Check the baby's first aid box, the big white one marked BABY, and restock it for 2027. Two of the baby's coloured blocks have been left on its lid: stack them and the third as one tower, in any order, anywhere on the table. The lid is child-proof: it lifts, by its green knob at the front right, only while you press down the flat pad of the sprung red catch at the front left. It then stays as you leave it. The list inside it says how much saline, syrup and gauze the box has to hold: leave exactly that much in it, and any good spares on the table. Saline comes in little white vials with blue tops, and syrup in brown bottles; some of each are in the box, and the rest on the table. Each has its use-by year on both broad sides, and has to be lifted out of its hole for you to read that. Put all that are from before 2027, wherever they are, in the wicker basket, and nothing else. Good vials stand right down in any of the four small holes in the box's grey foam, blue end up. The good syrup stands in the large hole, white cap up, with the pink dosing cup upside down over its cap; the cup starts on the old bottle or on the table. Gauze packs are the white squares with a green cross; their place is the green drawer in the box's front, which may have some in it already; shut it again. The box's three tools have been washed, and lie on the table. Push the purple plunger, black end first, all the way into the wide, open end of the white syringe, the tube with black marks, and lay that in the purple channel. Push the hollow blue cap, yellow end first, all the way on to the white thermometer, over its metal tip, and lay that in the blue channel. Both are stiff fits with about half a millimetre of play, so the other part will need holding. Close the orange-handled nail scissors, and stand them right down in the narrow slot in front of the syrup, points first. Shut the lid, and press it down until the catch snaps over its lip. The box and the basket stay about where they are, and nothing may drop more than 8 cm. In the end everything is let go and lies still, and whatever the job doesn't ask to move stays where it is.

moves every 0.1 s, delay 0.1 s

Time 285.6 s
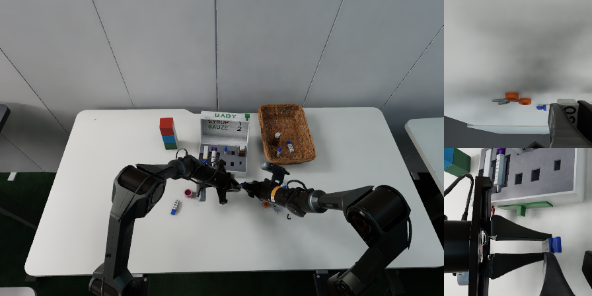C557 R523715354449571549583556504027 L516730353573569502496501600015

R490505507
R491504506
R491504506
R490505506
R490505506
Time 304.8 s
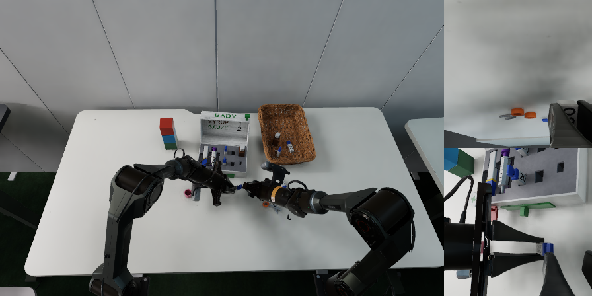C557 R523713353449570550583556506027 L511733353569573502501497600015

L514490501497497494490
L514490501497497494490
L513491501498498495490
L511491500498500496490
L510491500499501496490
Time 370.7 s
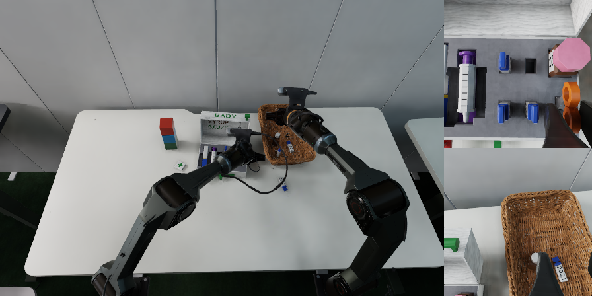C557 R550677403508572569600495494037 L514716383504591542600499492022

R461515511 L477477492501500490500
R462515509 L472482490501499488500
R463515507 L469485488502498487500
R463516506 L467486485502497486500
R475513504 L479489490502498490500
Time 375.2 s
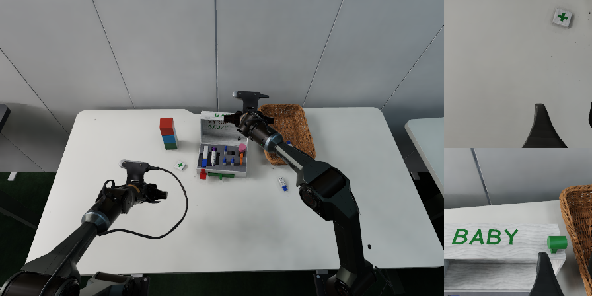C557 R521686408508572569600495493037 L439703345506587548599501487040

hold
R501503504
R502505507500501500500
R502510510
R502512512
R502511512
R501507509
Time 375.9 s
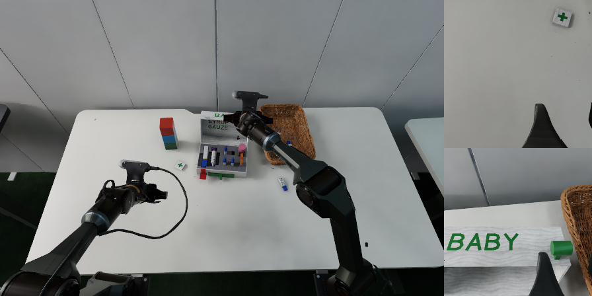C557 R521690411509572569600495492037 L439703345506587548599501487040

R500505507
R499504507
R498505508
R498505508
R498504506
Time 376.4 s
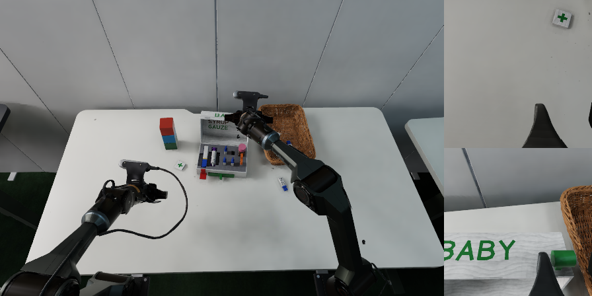C557 R522692414510572569599494491037 L439703345506587548599501487040

R498503505
R498503505
R497502504
R497501503
R497500502
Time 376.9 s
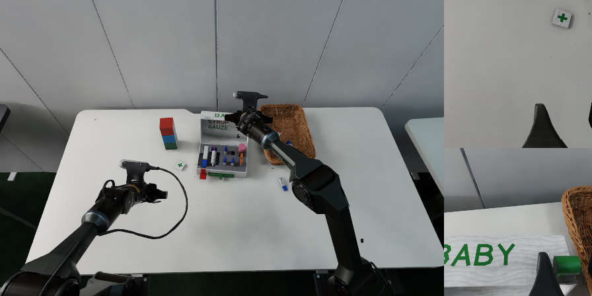C557 R522694415510572568599494491037 L439702345506587548599501487040

R497499502
R497499502
R498499501
R499500501500499500472
R500500500500500500472
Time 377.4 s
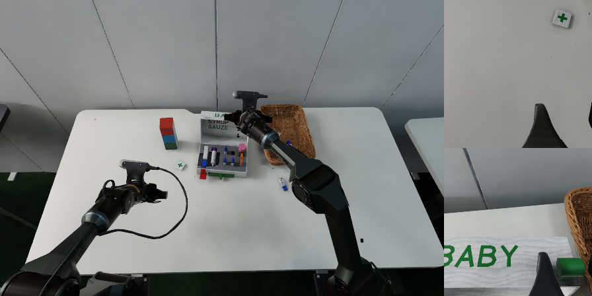C557 R521694415509572569600495493024 L439702345506587548599501487040

R500500500500500500486
R500501500500500500492
R500500500500500500492
R500500500500500500492
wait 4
R499499494
R497497489499500500490
R497495476497500500490
R499494465495500500490
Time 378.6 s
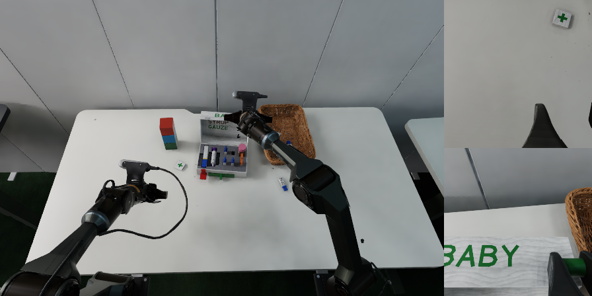C557 R521693413508572569600495493018 L439702345506587548599501487040

R498496456494500500490
R498500452493501500490
R499502465495501500490
R499506465495502500490
R498510460495502500490
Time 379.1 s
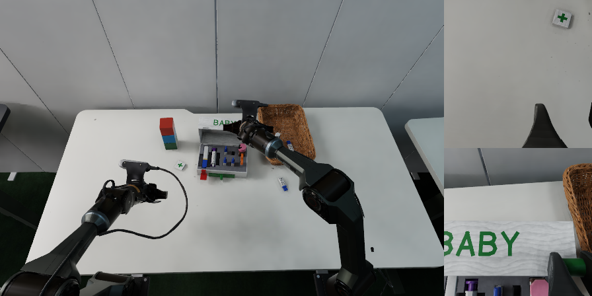C557 R520692399507576564600495495018 L439702345506587548599501487040

R499509467495502500490
R498513466495502500490
R498518463494502500490
R498516469495502500490
R498521468495502500490
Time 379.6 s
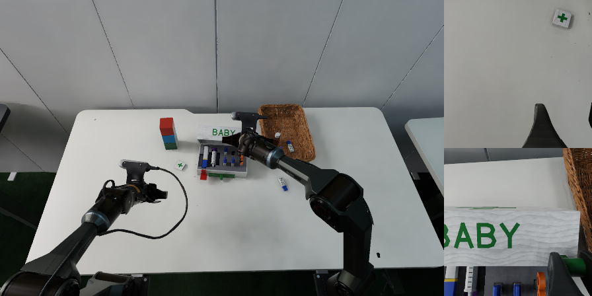C557 R519695387507580560600495495018 L439702345506587548599501487040

R498526466495501500490
R498523471495501500490
R498528473495501500490
R498533472494501500490
R498528477495501500490
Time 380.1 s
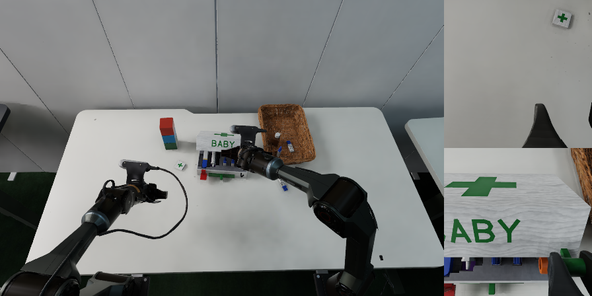C557 R518703377507583556600495495018 L439702345506587548599501487040

R498532479495501500490
R498536480495501500490
R498539481495501500490
R498540484495501500490
R500535489495502500490
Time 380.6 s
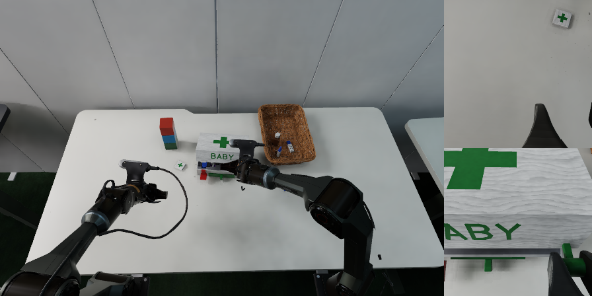C557 R518715370507586550600495495018 L439702345506587548599501487040

R501530492496502500490
R503525493496501499490
R504522493496501498490
R505521492496502498490
R506519492496502498490
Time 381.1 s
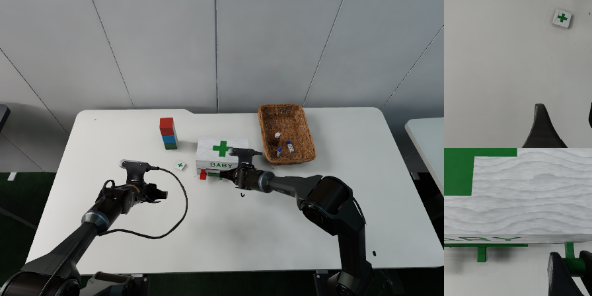C557 R517722369507588547600495494018 L439702345506587548599501487040

R507520492496502498490
R507520491496502497490
R508522490496502497490
R509524489495502497490
R509520489496502497490
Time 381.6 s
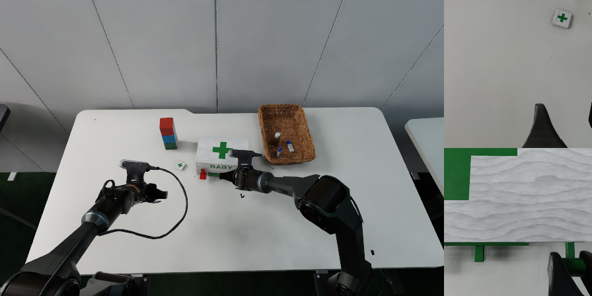C557 R517725368507589546600495494018 L439702345506587548599501487040

R509521489495502497490
R510523488495503497490
R510522488495502496490
R510522488495502497490
R510522488495502497490
R510522488495502497490
R510522488495502497490
R510522488495502497490
R510522488495502497490
R510522488495502497490
R510522488495502497490
R510522488495502497490
R508520489496502497523
R507517491496502497523
R505509494498501498516
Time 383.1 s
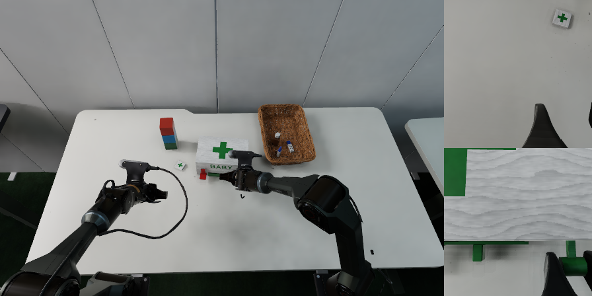C557 R518728367508589544600494493039 L439702345506587548599501487040

R500494501502500500500
R498488503503499501500
R496484504504499501500
R497475498503499501500
R498468492
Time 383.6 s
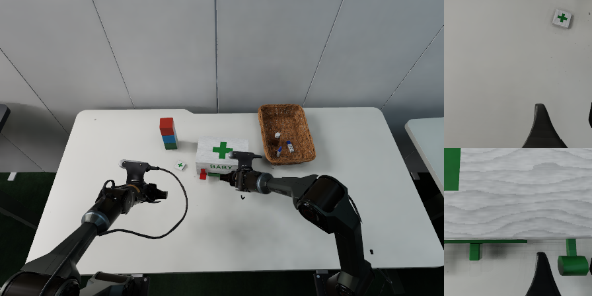C557 R518725368507589546600496494040 L439702345506587548599501487040

R498458485
R501454478
R502462479
R503471482
R504484488
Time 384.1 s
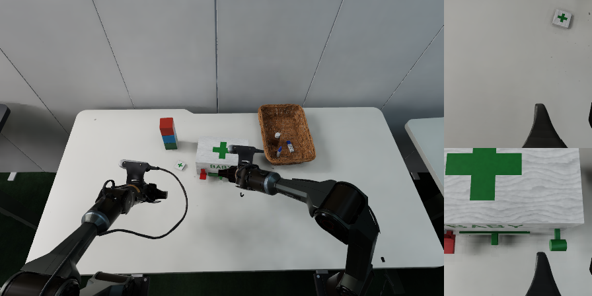C557 R516709363505588547600498494040 L439702345506587548599501487040

R503491492
R502495495
R502497496
R502497497
R502497497
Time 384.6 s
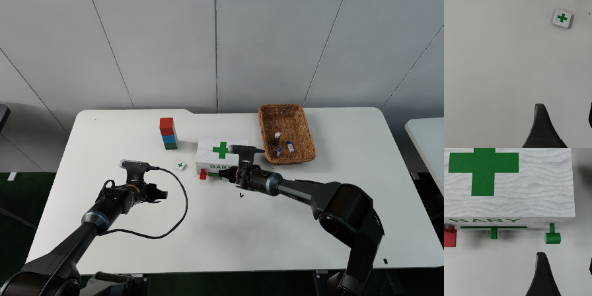C557 R516708362506588547600497494040 L439702345506587548599501487040

R501497497
R501498498
hold
hold
hold
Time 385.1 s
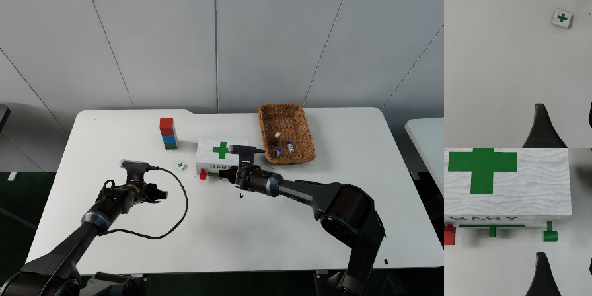C557 R517707361506588547600496494040 L439702345506587548599501487040

hold
hold
hold
hold
hold
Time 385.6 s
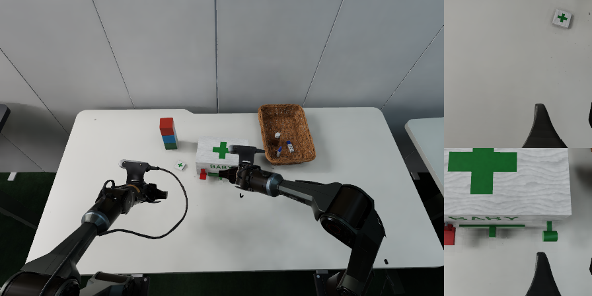C557 R517707361506588547600496494040 L439702345506587548599501487040

hold
hold
hold
hold
hold
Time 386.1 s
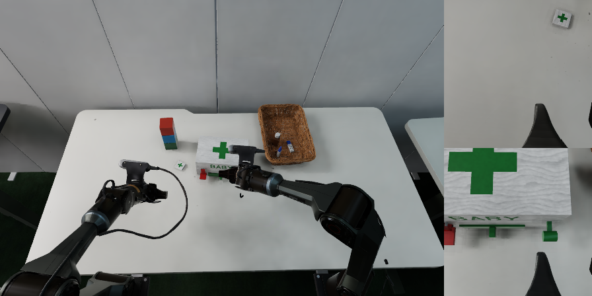C557 R517707361506588547600496494040 L439702345506587548599501487040

done
